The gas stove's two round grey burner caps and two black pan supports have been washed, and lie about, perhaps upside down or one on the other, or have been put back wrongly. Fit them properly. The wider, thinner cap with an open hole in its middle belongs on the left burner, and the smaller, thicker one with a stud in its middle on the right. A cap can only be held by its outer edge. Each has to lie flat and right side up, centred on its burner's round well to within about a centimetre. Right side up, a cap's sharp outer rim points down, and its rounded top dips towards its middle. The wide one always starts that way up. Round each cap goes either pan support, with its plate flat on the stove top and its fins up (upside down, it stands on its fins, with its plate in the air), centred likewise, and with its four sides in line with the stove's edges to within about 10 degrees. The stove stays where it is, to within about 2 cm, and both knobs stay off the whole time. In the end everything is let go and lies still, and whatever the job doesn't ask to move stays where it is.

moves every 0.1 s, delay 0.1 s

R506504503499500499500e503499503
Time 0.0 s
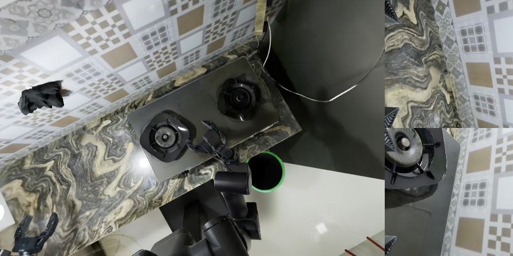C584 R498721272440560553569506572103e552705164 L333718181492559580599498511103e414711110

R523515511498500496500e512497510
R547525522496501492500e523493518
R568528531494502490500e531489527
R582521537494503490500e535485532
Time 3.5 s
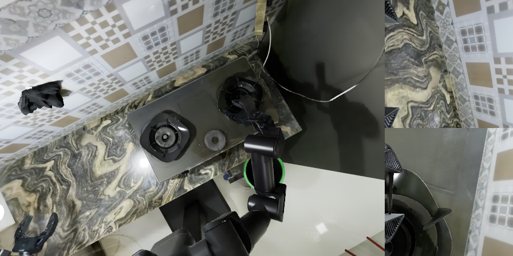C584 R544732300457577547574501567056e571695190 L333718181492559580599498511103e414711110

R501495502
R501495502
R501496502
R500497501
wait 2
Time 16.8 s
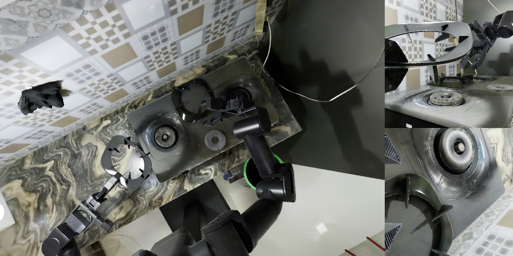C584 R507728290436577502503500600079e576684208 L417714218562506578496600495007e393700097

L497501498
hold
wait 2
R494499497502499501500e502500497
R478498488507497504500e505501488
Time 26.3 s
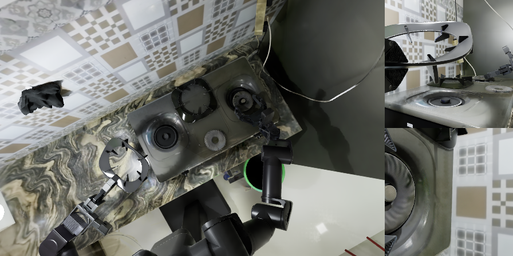C584 R563743315455540580587499550103e574694182 L416714216563506578496600495007e392699096

R495502509
R494502507
R496502506
R497501504
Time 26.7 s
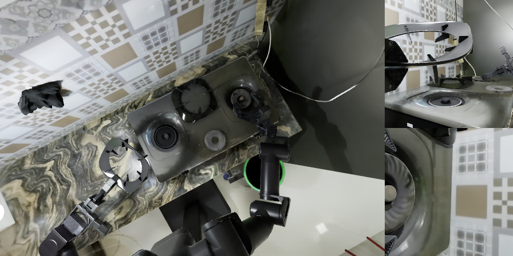C584 R561745318456540580587499549102e573694185 L416714216563506578496600495007e392699096

R498503503
R498505503
R498505502
R498502502
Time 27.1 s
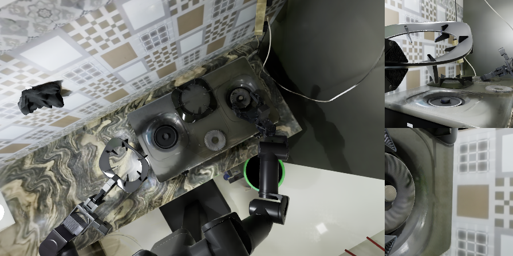C584 R561746319456540580587499549102e572695186 L416714216563506578496600495007e392699096

hold
hold
hold
hold
R500500500500499500514
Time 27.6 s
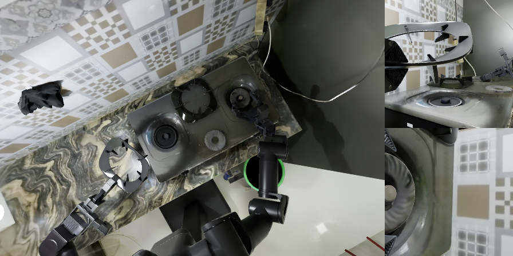C584 R561746319456540580587499549102e572695187 L416714216563506578496600495007e392699096

hold
hold
hold
R500502499
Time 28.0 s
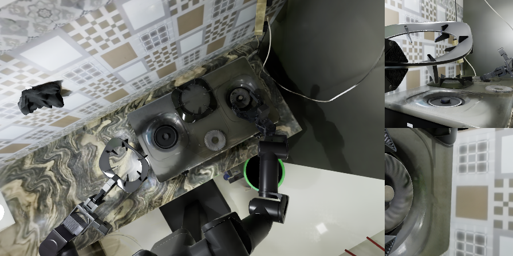C584 R561746319455540580587498550103e572695187 L416714216563506578496600495007e392699096

R502501496
R504499493
R508490485
R511482480
R511481482
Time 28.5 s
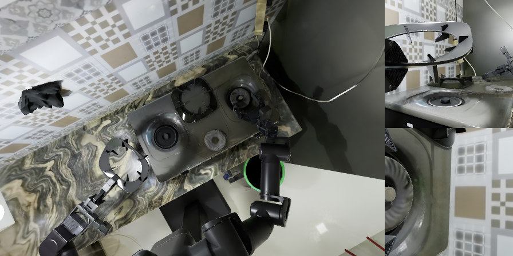C584 R562742316455540580587499550103e573694184 L416714216563506578496600495007e392699096

R509484485
R505492491
R503499496
R501502498
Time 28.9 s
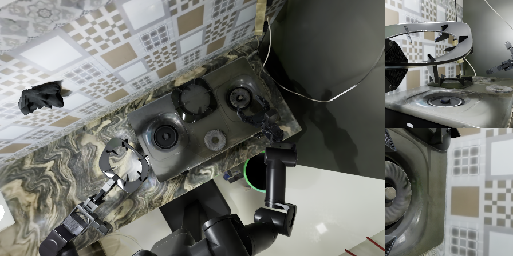C584 R565737312455540580587498550103e576691178 L416714216563506578496600495007e392699096

R501502498
R501502498
R501501498
hold
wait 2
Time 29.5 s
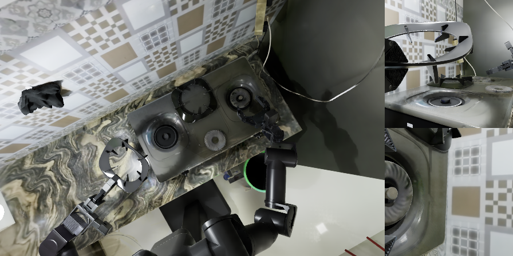C584 R565737311455540580587498550103e576691178 L416714216563506578496600495007e392699096

hold
R498498504499501501500e501499502
R490492515499503502500e503498509
R478484528498504504500e505495519
R464479535496504505500e506492529
R453479535493503503500e507489535
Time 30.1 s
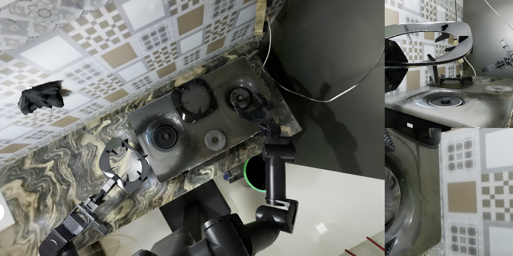C584 R560734319458541581590505544103e578690183 L416714216563506578496600495007e392699096

R444482527490501501500e507486538
R439486515487499498500e507482539
R441492500486496493500e506479538
R448496488487494489500e505478535
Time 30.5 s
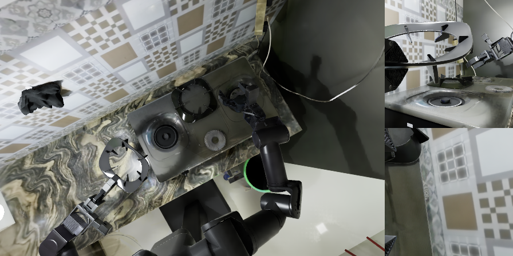C584 R539729326461555574591512539103e581684197 L416714216563506578496600495007e392699096

R459499479488494486500e504478530
R470500476490493486500e503480525
R481499479493493488500e502484519
R491499487496496492500e501490511
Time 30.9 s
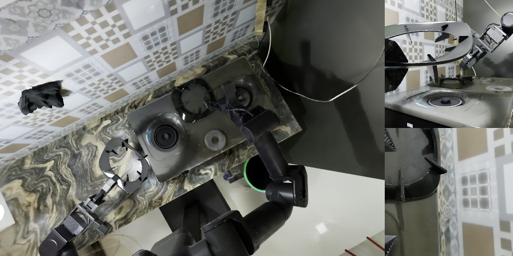C584 R524730316468575558589502546103e582675208 L416714216563506578496600495007e392699096

R496498496499498497500e500496505
hold
hold
hold
